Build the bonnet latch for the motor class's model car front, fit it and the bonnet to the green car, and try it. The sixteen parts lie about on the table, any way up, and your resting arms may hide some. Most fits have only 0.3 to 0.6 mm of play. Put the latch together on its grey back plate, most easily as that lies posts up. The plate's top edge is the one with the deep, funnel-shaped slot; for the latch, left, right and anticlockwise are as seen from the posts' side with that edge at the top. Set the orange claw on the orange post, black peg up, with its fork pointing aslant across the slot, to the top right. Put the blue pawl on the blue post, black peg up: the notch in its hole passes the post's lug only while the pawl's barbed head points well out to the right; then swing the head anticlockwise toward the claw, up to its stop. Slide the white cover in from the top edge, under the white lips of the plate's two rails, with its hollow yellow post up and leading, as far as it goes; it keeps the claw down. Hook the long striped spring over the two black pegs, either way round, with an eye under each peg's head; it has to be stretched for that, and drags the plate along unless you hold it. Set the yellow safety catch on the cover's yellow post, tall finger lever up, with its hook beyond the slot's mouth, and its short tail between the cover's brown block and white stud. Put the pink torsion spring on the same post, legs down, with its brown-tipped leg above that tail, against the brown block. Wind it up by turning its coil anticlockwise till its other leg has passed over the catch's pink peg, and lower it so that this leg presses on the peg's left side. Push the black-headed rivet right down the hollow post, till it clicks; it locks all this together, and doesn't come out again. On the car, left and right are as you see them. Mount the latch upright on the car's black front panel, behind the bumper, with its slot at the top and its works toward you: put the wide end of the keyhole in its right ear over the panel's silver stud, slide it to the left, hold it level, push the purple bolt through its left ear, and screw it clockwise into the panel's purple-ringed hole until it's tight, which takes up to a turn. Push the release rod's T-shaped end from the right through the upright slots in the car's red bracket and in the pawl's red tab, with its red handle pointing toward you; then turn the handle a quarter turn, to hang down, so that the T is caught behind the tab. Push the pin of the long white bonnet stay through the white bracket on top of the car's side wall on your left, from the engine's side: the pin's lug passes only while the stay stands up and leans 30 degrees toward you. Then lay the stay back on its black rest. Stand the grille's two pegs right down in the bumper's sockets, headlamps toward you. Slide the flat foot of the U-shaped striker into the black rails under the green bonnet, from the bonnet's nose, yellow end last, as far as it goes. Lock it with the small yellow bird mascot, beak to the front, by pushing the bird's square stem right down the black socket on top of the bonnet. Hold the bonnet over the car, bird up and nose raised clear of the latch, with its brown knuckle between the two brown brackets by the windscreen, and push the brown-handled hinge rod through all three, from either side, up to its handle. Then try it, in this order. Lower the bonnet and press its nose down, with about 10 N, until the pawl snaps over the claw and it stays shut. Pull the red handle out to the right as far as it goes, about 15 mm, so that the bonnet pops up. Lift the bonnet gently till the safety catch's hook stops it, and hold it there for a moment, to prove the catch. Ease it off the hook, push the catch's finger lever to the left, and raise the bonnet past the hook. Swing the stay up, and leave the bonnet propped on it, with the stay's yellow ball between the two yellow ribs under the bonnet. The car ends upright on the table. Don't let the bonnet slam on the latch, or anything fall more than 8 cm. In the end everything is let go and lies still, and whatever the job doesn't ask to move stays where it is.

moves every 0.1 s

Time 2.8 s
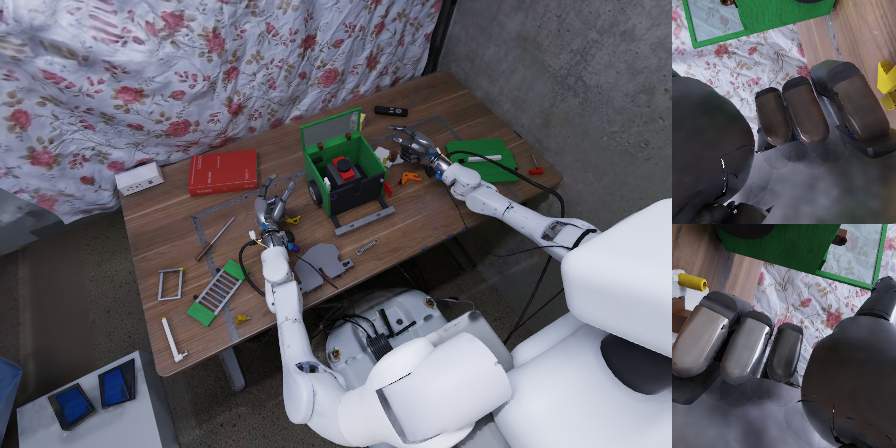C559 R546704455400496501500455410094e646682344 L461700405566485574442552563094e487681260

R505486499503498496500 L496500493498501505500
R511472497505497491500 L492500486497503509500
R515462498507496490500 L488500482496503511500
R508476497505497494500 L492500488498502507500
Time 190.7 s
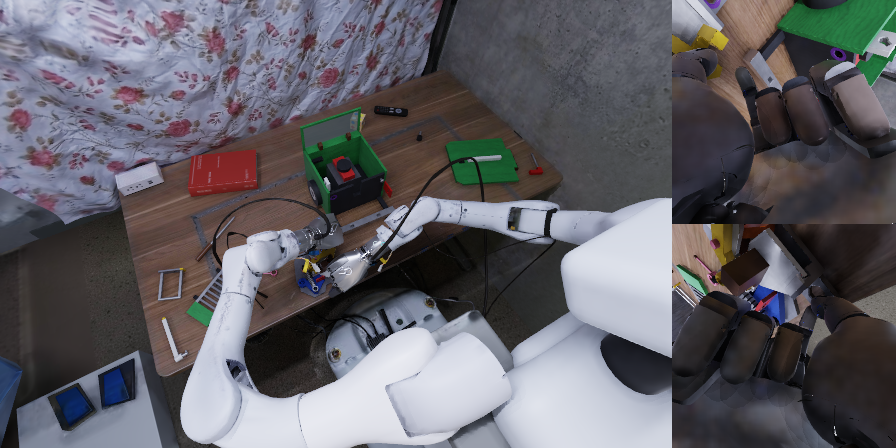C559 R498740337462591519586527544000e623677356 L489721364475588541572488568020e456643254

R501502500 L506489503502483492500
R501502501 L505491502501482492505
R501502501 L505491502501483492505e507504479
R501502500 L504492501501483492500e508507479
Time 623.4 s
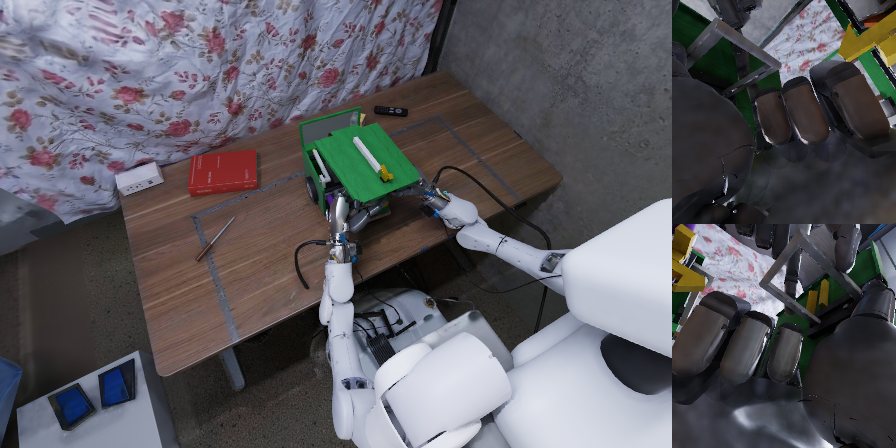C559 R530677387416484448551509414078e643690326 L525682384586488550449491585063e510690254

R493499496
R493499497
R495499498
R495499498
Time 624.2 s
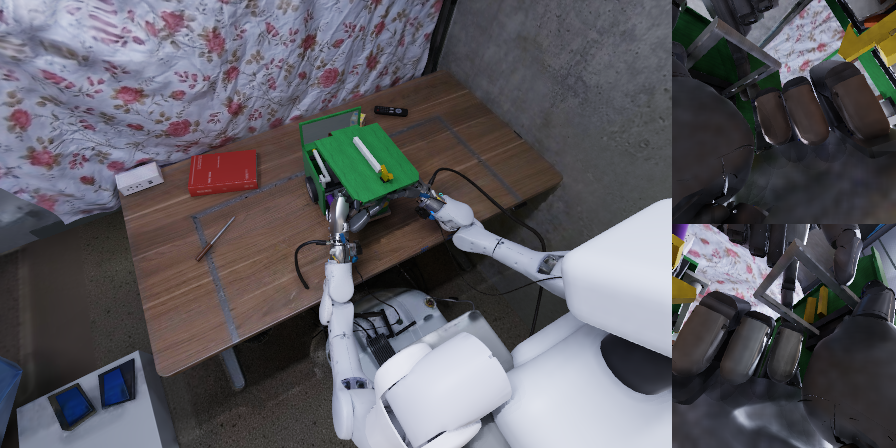C559 R527677385416483448551508415078e641690325 L525682384586488550449491585063e510690254

R499500501499500500460
R499500500500500500460
R500500500500500500460
R500500501500501500460
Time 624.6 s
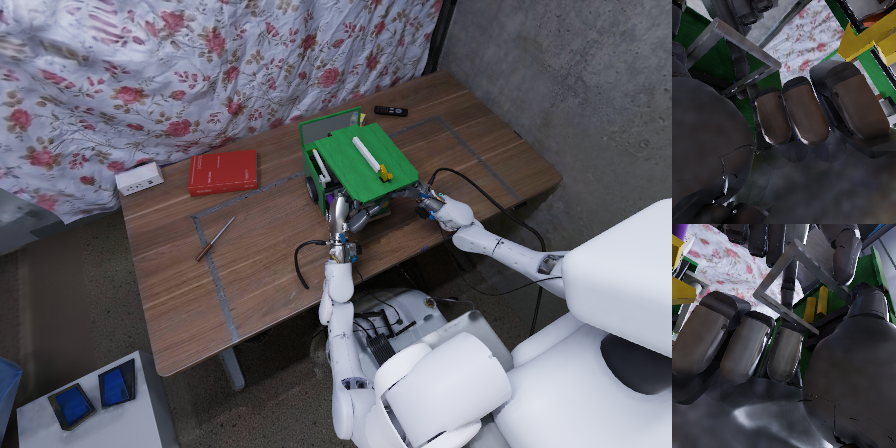C559 R526677385416483448551508415063e641690325 L524682384585488551448491585063e510690254

R500501501500501500460
hold
hold
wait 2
L501500500500500500520
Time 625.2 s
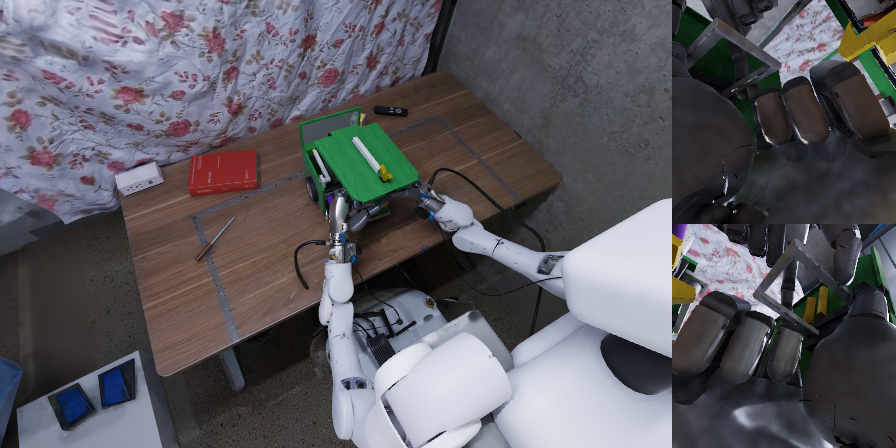C559 R526677385416483448551509414063e641690325 L524682384586488550448491585063e510690254

L501500500500500500520
L501500500500500500517
hold
hold
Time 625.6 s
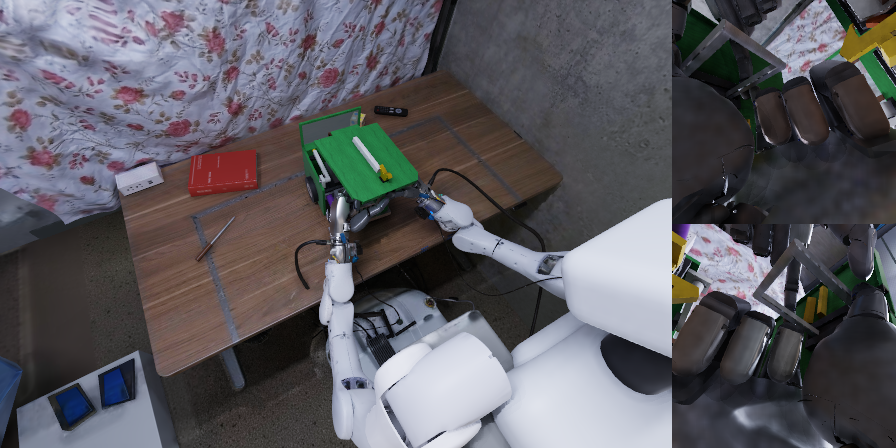C559 R526677385416483449551508414063e641690325 L525682384586488550449491585078e510690254

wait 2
L492501497
L488502494
L488504492
L492505495
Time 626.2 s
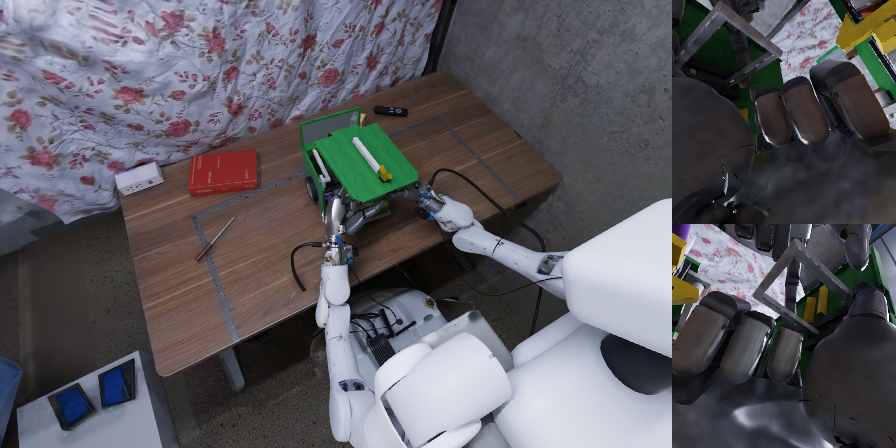C559 R526677385416483449551508414063e641690325 L522681382585487550448491585078e508689253

L494504496
L493503496
L492504495
L492504495
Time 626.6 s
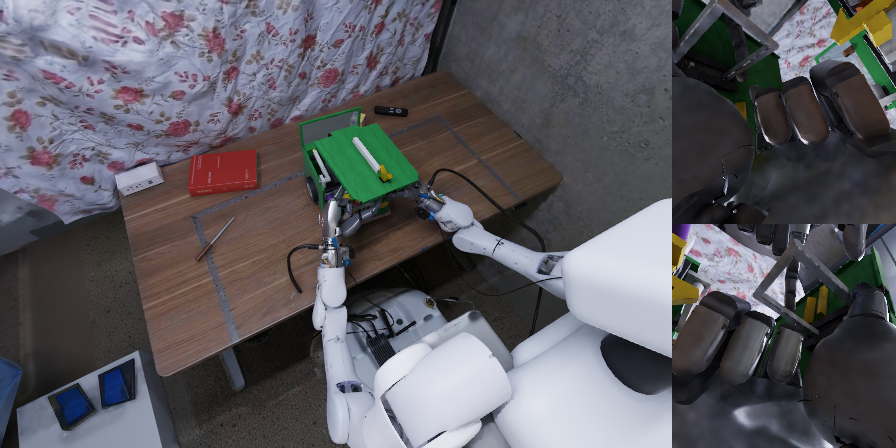C559 R526677385416483449551508414063e641690325 L519682380586487550449491585078e507689252

L493504496
L493504496
L496504497
L498503499
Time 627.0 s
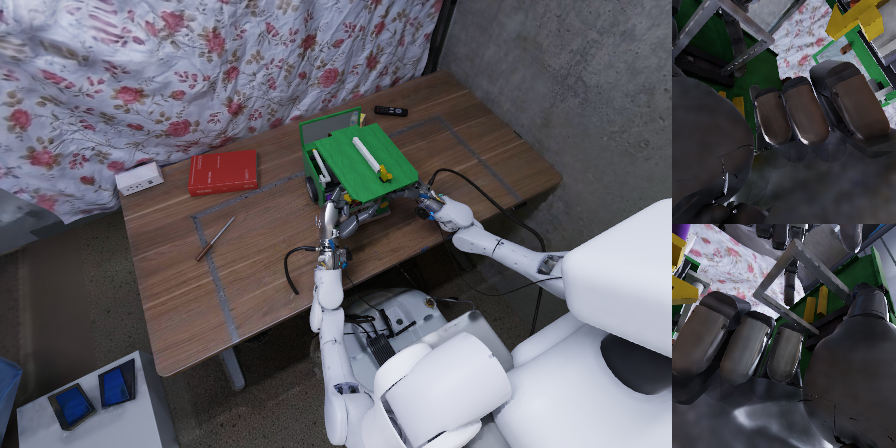C559 R526677385416483449551508414063e641690325 L517682379585487550448491585078e506688252

L499503499
L499503499
L499502499
L499502499
L499502499
L499503500
L499503500
L499503500
L499502500
L499502500
hold
L485507497496498504495
L471512495493495507495
L464514493492494509500
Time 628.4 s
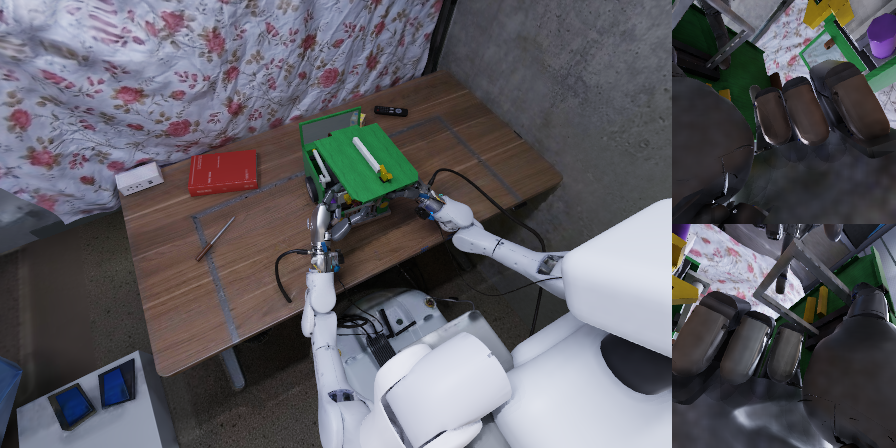C559 R526677385416483449551508414063e641690325 L512684379584494553446493584076e504687248

L479509495495497505500
L478509495495497505494
L472512495493496507494
L464514493492494509500
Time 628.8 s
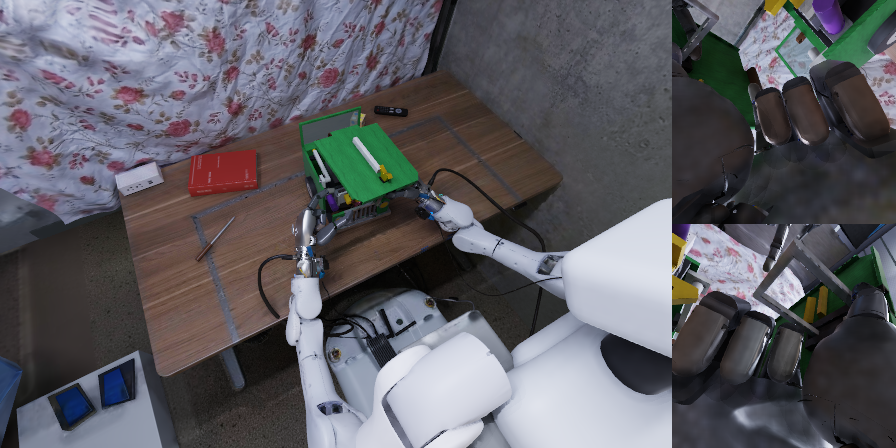C559 R526677385416483449551508414063e641690325 L500689377581508559441495581069e499685243

L478508495495496506500
L478509495495496506493
L472512495493496507493
L463514493492494508500
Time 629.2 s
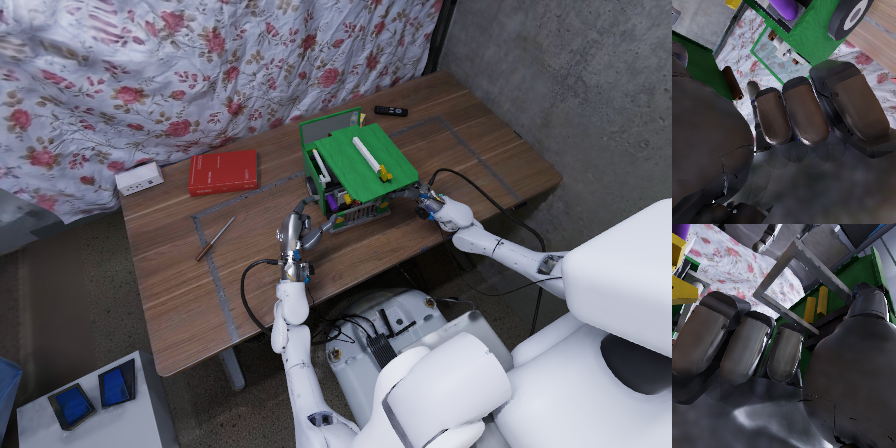C559 R526677385416483449551508414063e641690325 L489693375576520562437496578062e495682238

L478508495495497506500
L478508495495497506494
L472512495493496507494
L464514493492494509500
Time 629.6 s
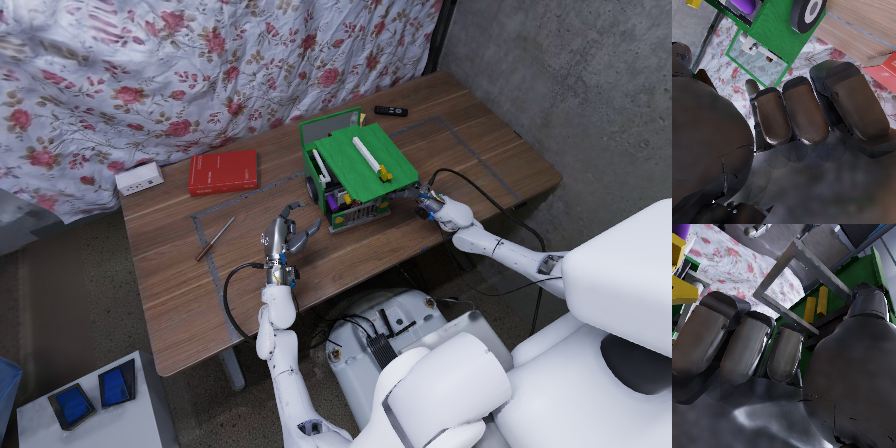C559 R526677385416483449551508414063e641690325 L479697373570532564433497574056e491679235

L478508495495496506500
L478508495495497505494
L472512495493496507494
L464514494492494509500
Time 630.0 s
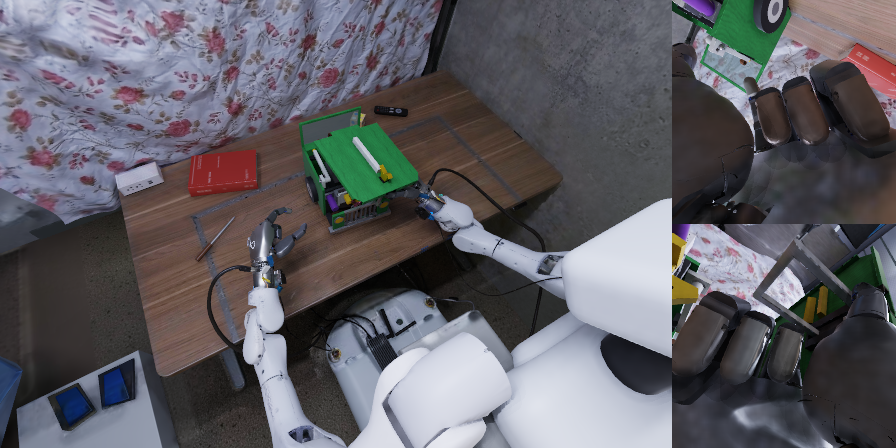C559 R526677385416483449551508414063e641690325 L468701371562543565429496570050e488676233

L477508495495496506500
L478507495495497505494
L471511494493496507493
L464513493492494509500
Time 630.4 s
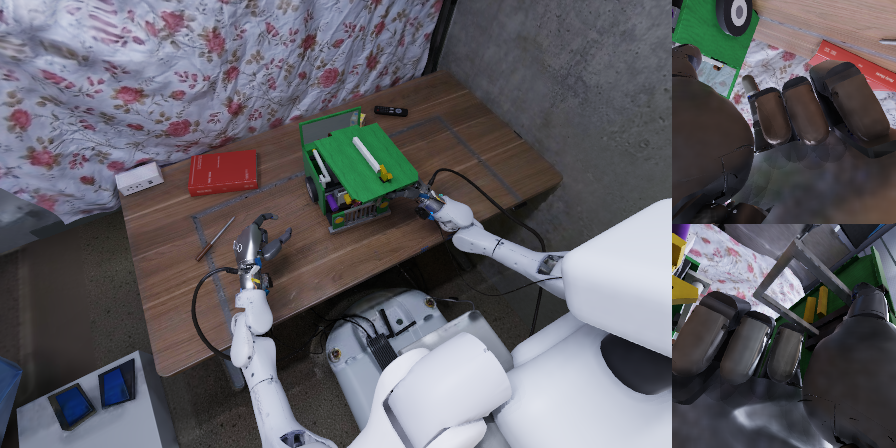C559 R526677385416483449551508414063e641690325 L458705370554554564425496567043e485673231

L477509495495496506500
L478508496495497505494
L471512495493496507494
L463512494492494509500
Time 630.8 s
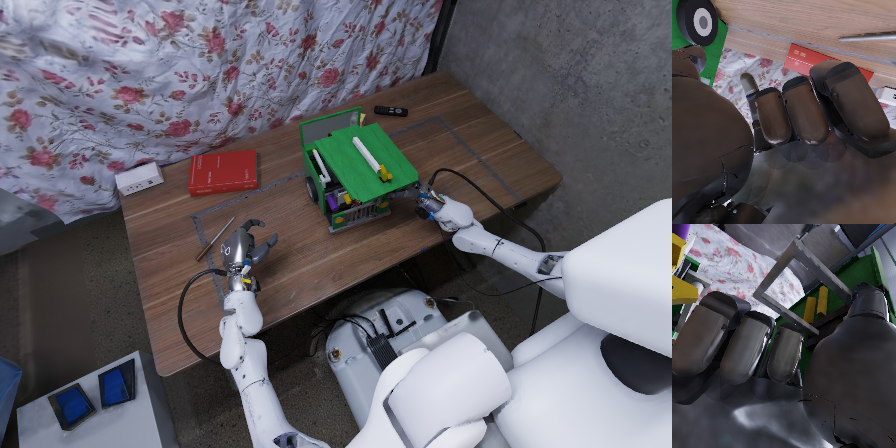C559 R526677385416483449551508414063e641690325 L447710368545564562422494563037e483671231

L477506496495496506500
L477506496496497505494
L471511495494496507494
L463513494492494509500e488490502
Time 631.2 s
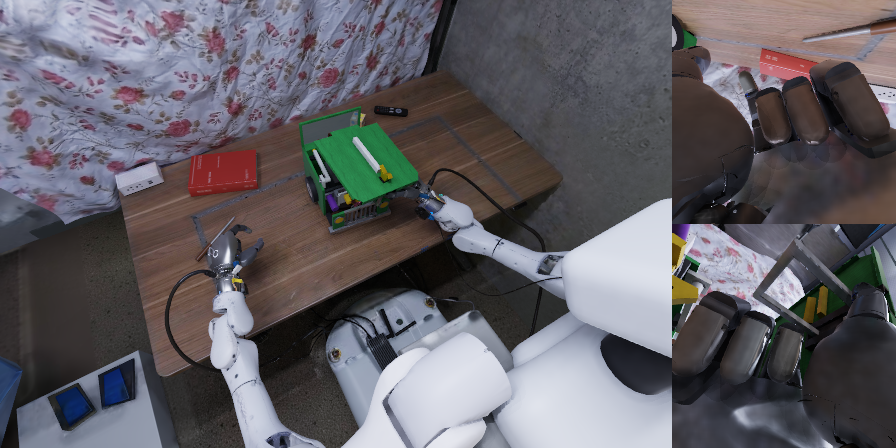C559 R526677385416483449551508414063e641690325 L439713366538571559420493559031e481669231

L477506497495496506500e491492501
L479507497495497505500
L473512495493496507500
L464513494492495509500
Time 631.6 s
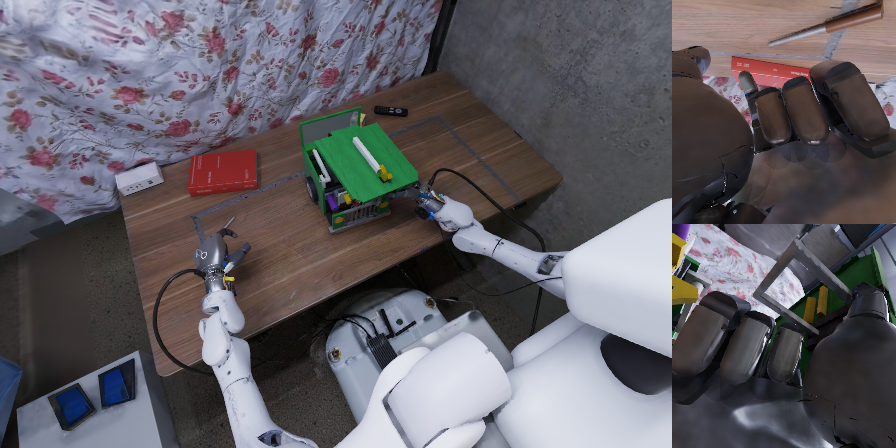C559 R526677385416483449551508414063e641690325 L426717364525580554417489554031e477666232

L478508497495497505500
L478507497495496505500
L472511495493495507500
L465513494492495509500
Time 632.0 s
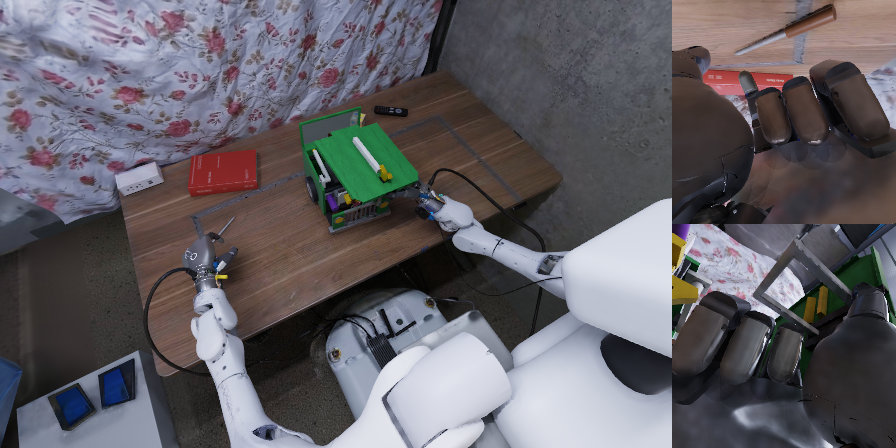C559 R526677385416483449551508414063e641690325 L415721363514586549415486550031e475665235

L478508497495497505500
L478507497495497505500
L471511495493496507500
L467512494493495508500
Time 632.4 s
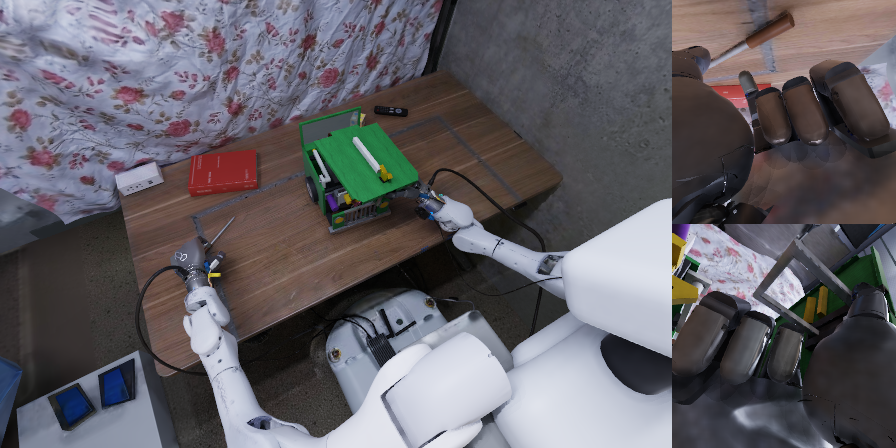C559 R526677385416483449551508414063e641690325 L405725361504591542413482547031e473665238

L478507497495496505500
L483506498496497504500
L483506498496498505500
L483506497496497504500
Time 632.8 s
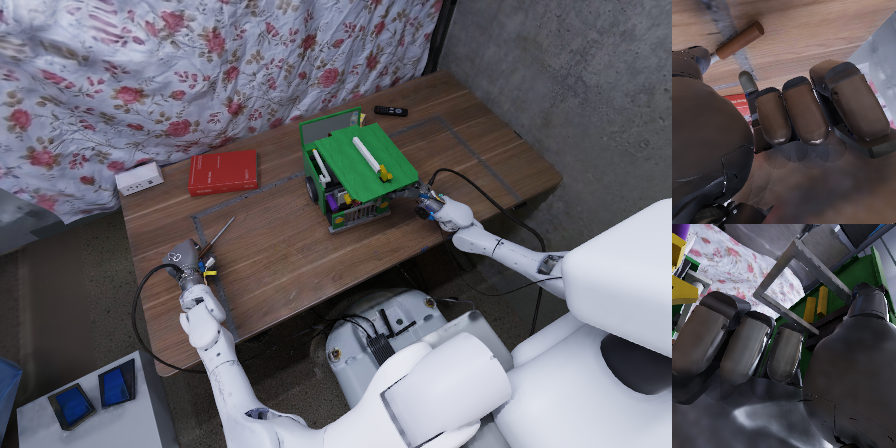C559 R526677385416483449551508414063e641690325 L398728360497593537413480544031e472664242

L485504497497498503500
L488504498497498503500
L490503498497499503500
L493502499
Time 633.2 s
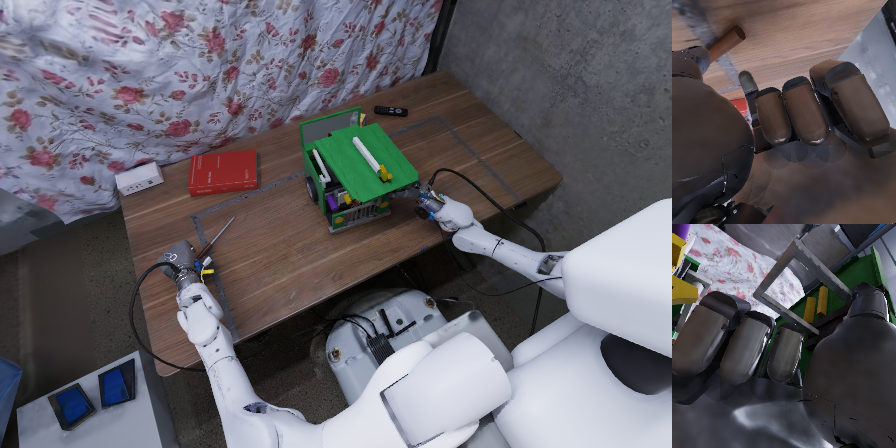C559 R526677385416483449551508414063e641690325 L394729359493594533412478543031e471664244

L492503498498499502500
L492503498498498502500
L492502499498498502500
L496502499
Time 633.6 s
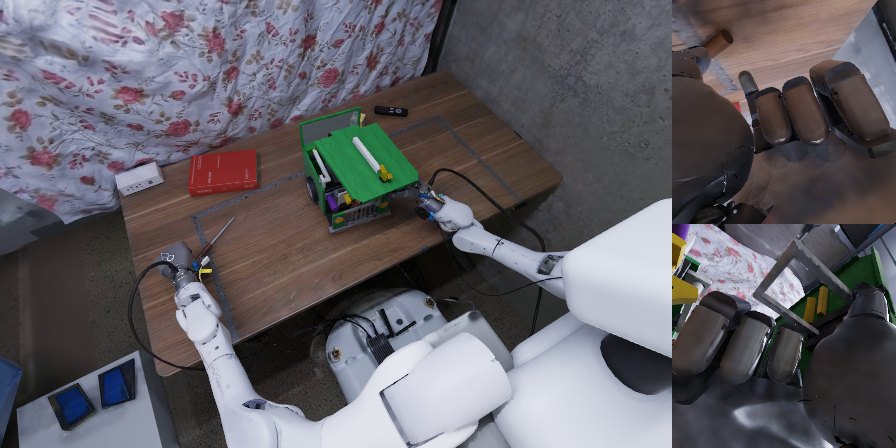C559 R526677385416483449551508414063e641690325 L391730359490595531412477542031e471664245

L499502500
hold
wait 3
L499507502500501500500
L498512504
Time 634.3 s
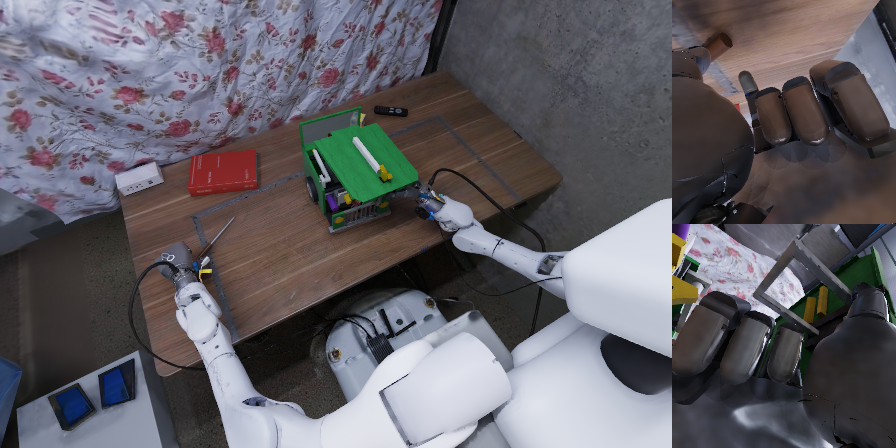C559 R526677385416483449551508414063e641690325 L390732359490595531412477542031e470665247

L499512504
L500509504500501500500
L500506503
L499505503
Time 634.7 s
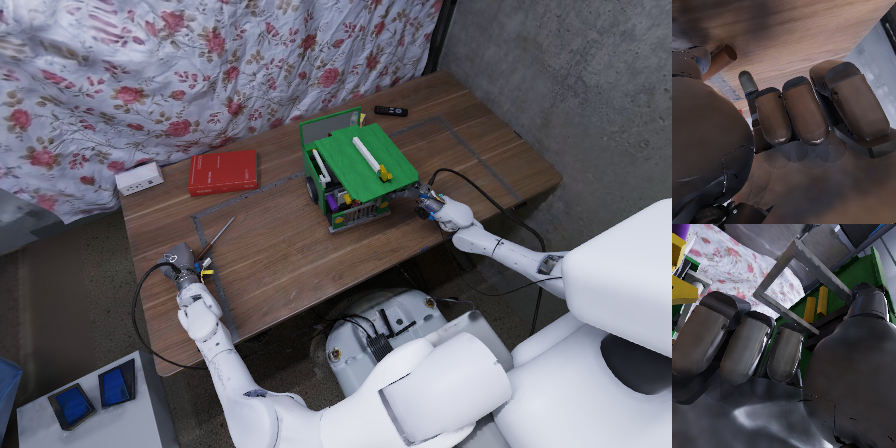C559 R526677385416483449551508414063e641690325 L390735360490595531413477543031e471665250

L499506503
L500507503
L500505502
L501502502
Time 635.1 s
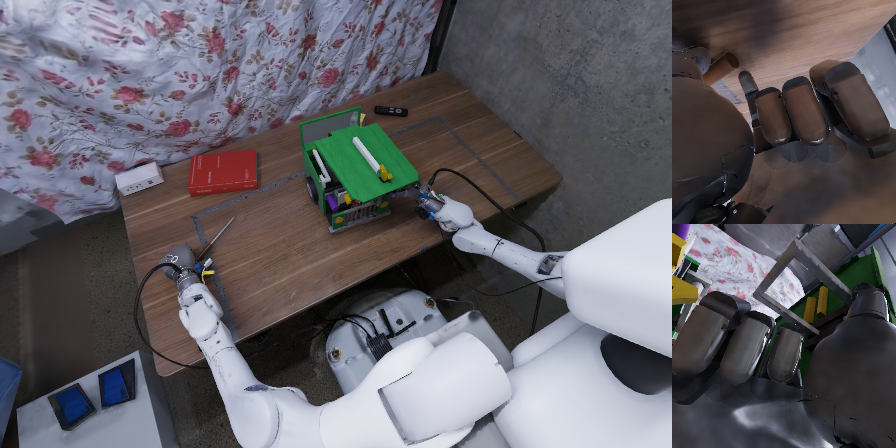C559 R526677385416483449551508414063e641690325 L390738361490595531413477543031e471666252

L500500501
L501501501501501500487
L501502501501501500487
L500502500500500500480
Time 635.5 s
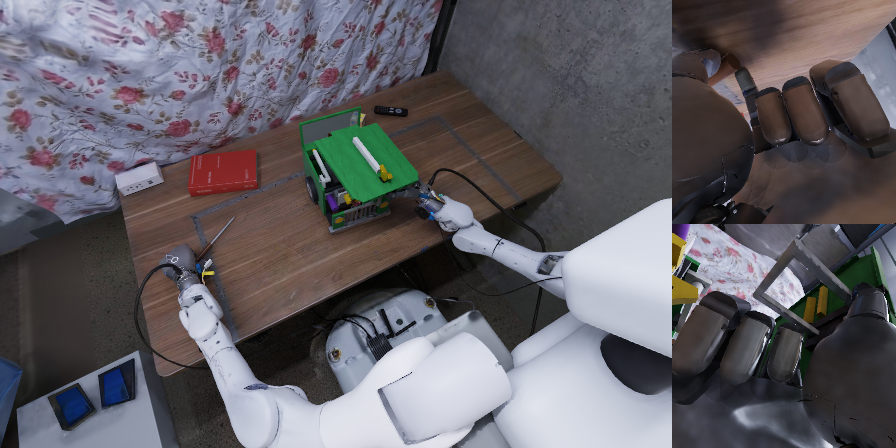C559 R526677385416483449551508414063e641690325 L390738361490594531413477543015e471666253

L500501500500500500484
L500500500500500500489
L500500500500500500489
L501500500500500500489
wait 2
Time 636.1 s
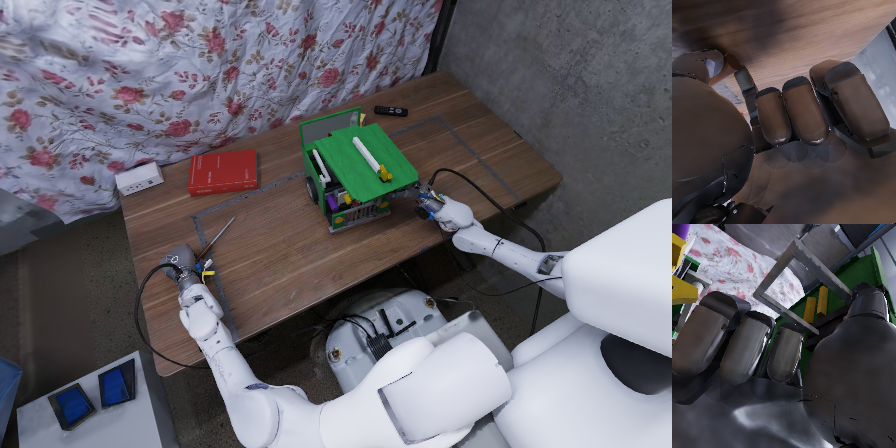C559 R526677385416483449551508414063e641690325 L390739361490594531413477543013e471666253

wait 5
L501489503
L504477505
L504469507
L503469506
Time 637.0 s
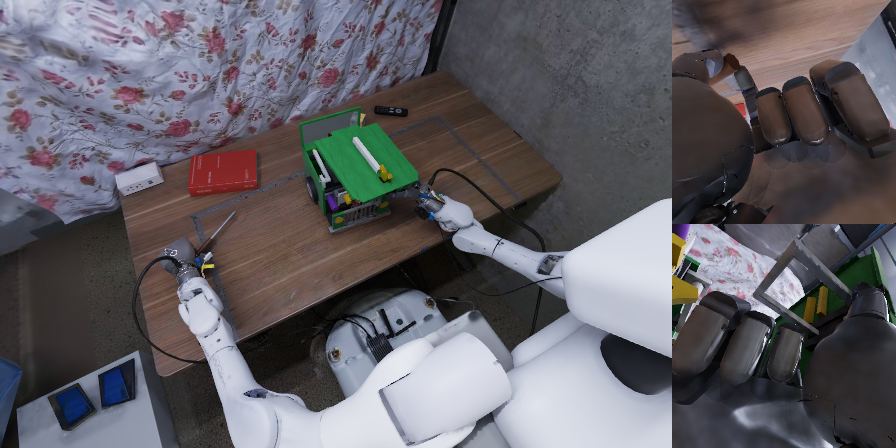C559 R526677385416483449551508414063e641690325 L392731363491595531413477543013e470665249

L502481504
L500492501
L499499499
L498498499
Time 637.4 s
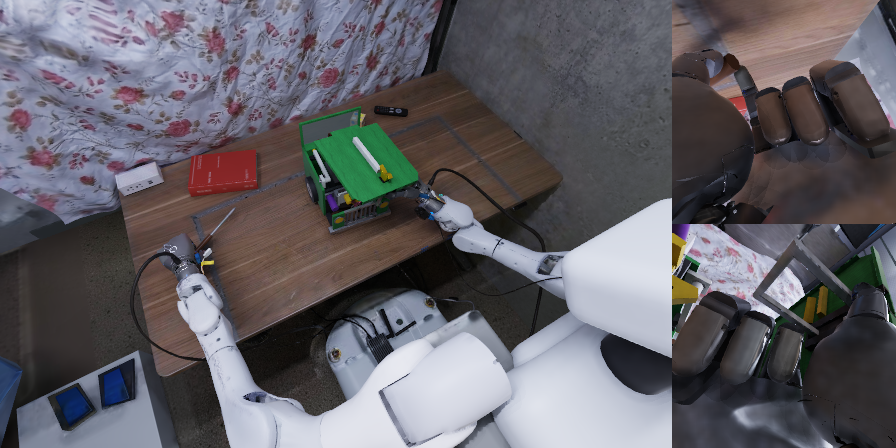C559 R526677385416483449551508414063e641690325 L393728364491595531413477543013e470664248

L498498500
L498498500
L498498500
L498498500
L498498500
L499498501
L500498501
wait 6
R503499512498501497490 L507494511502504501490
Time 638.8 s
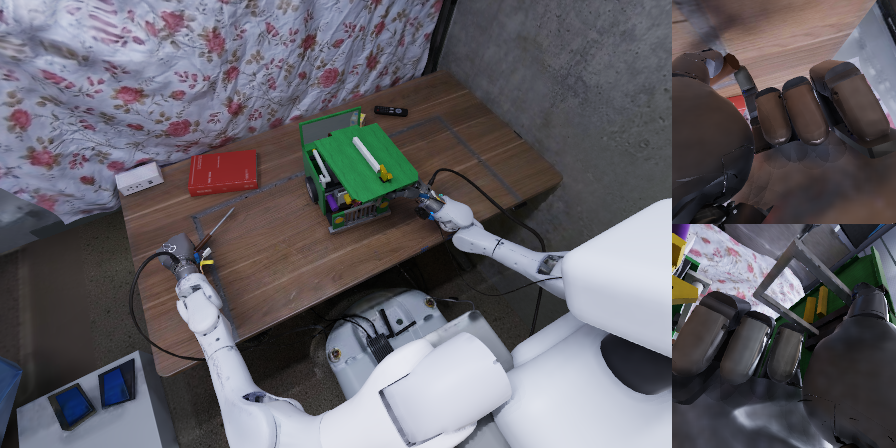C559 R526677386416483449551507414063e642690325 L393727364490594532413476544013e470664248

R506499525496503493490 L515489523504508503490
R509498533495505492490 L518486530505509504490
R509498532496504492490 L519487530505509504490
R508499530496504492490 L521488530504510503490
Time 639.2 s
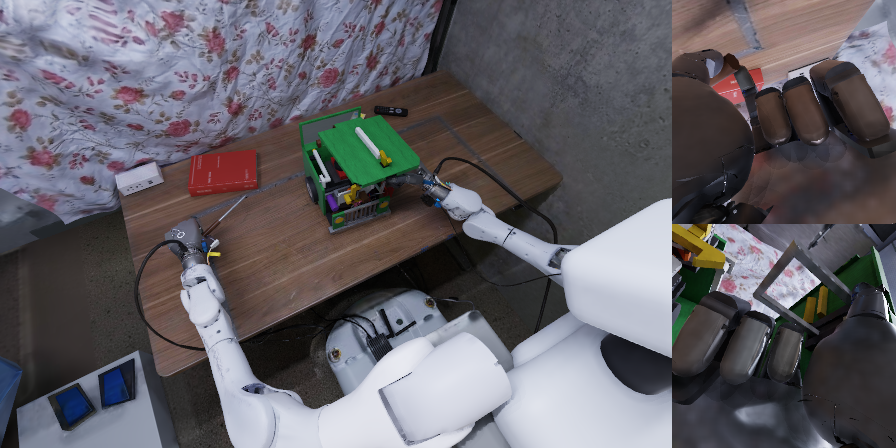C559 R529677398412490454546496411063e648688328 L399721375490591539421469553013e469664252

R508498532496504493490 L520488530504510503490
R508498531495504493490 L519487531505509504490
R508498532495504492490 L520487531505509504490
R508496532496504492490 L521488531505509503490
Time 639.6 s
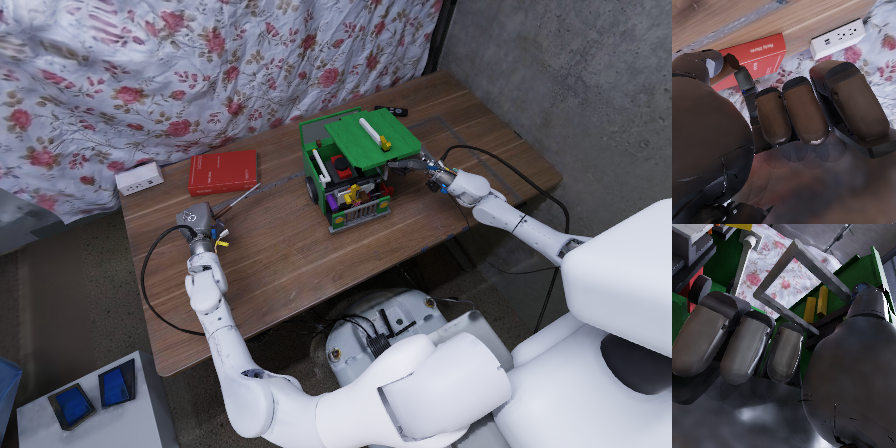C559 R532677411409496460540484410063e653685332 L407716387490588547430460560013e468664258

R505496520499503496490 L520487531505509503490
R502496507 L520487531505510504490
L520486531505510504490
L519486531505509503490
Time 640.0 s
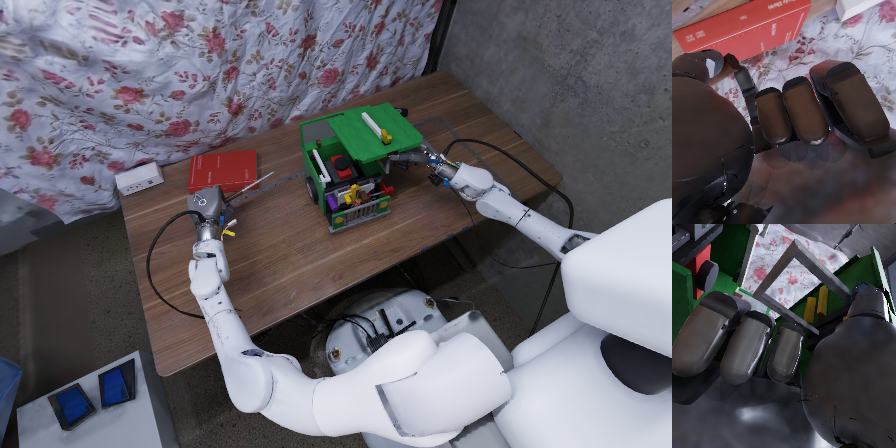C559 R533676414408498462538483409063e654684334 L414710398492584554441452565013e467662267

L520486531505509503490
L520486531504509504490
L520486531504510504490
L520485532505510504490
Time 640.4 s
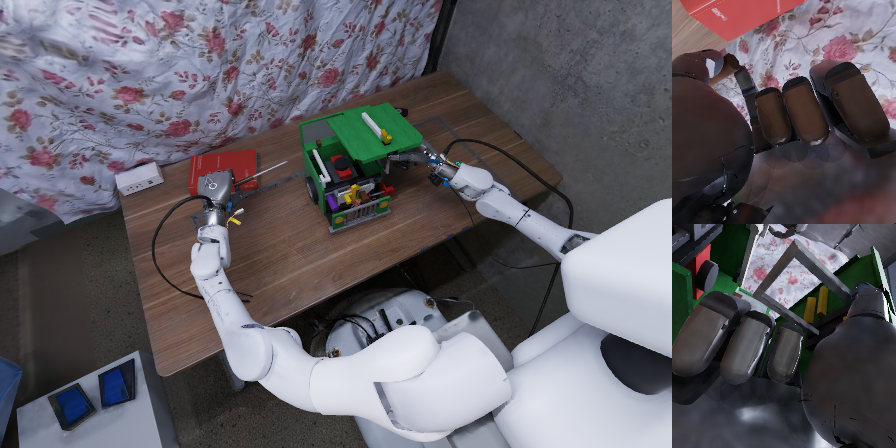C559 R533676414408498462538483409063e654684334 L422705410495580560453445569013e467659280

L519486532505509503490
L519487530504508503490
L517488527503508503490
L515489522503507503490
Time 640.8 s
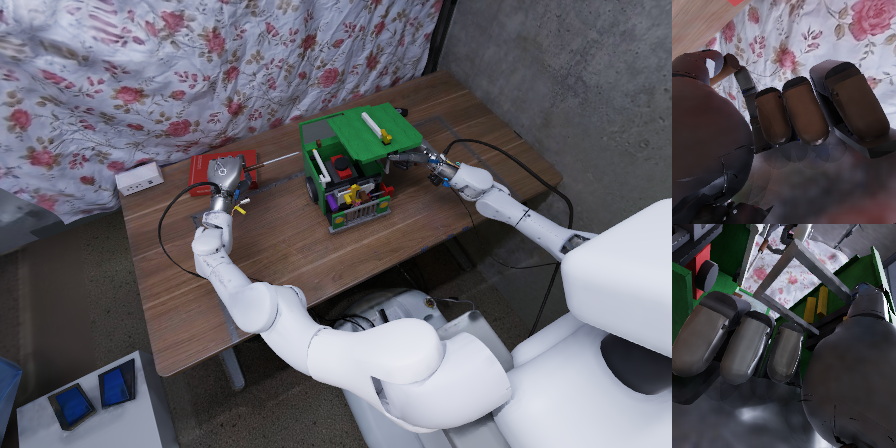C559 R533676414408498462538483409063e654684334 L429700420499575566464439570013e469651297

L511490519502505502490e510478536
L508493514501504502490
L508495511
L509497508
